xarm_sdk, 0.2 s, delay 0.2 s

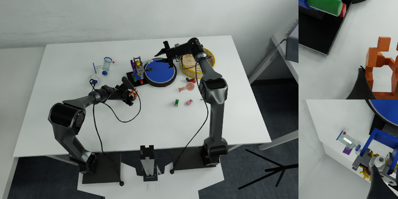R 509 -80 166, 20 79 -58, -83 -18 -53, 25. L 340 82 52, 34 -49 -80, -83 -56 0, 41. Camera -144 -4 924, 46 -1 -89, -6 -100 -1
right.set_servo_cartesian([508.6, -79.8, 166.3, -137.1, 38.2, -47.8])
right.set_gripper_position(215)
left.set_servo_cartesian([340.0, 82.0, 51.7, -179.7, -36.7, -56.1])
left.set_gripper_position(349)

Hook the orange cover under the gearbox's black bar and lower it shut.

right.set_servo_cartesian([508.6, -79.8, 166.2, -137.1, 38.2, -47.7])
right.set_gripper_position(221)
left.set_servo_cartesian([341.0, 81.0, 56.7, -179.6, -37.1, -56.2])
left.set_gripper_position(229)
